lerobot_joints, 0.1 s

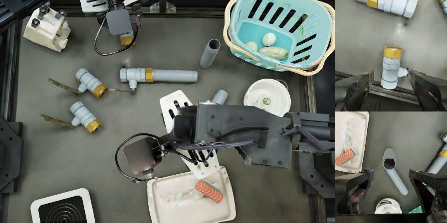R joints -6 11 -5 -1 80 -30, 45 -48 191, -1 7 -100, 90 44 3, 58. L joints 46 36 -26 -8 86 124, 348 102 87, -17 -5 -98, -27 96 0, 52. Camera 15 -5 734, 15 -2 -99, 1 -100 2
{"right_j1.pos": -5.6, "right_j2.pos": 11.1, "right_j3.pos": -5.2, "right_j4.pos": -1.2, "right_j5.pos": 80.4, "right_j6.pos": -30.1, "right_grip.pos": 89, "left_j1.pos": 45.6, "left_j2.pos": 35.8, "left_j3.pos": -26.0, "left_j4.pos": -8.0, "left_j5.pos": 85.6, "left_j6.pos": 123.7, "left_grip.pos": 80}

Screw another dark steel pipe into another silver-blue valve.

{"right_j1.pos": -5.2, "right_j2.pos": 12.7, "right_j3.pos": -5.6, "right_j4.pos": -1.8, "right_j5.pos": 81.1, "right_j6.pos": -31.0, "right_grip.pos": 91, "left_j1.pos": 46.1, "left_j2.pos": 36.9, "left_j3.pos": -26.2, "left_j4.pos": -7.6, "left_j5.pos": 85.1, "left_j6.pos": 127.2, "left_grip.pos": 80}
